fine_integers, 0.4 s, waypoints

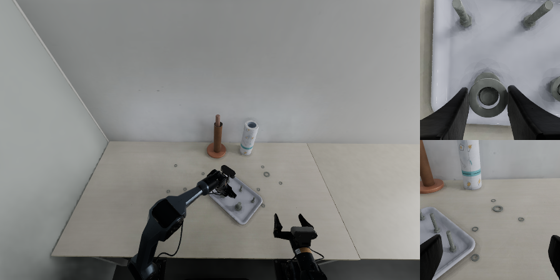R 180 -292 175, 97 -1 -24, -1 -100 -3, 100. L 351 -30 85, 25 -20 -95, -63 -77 0, 36. Camera -61 43 952, 66 0 -75, 0 -100 0
18027,-29228,17480,-24626,395,-19288,9980,35055,-3008,8537,28232,-10089,4609,3618

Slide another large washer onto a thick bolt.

18028,-29232,17484,-24626,392,-19296,9980,35058,-3016,7777,28224,-10044,4632,3224
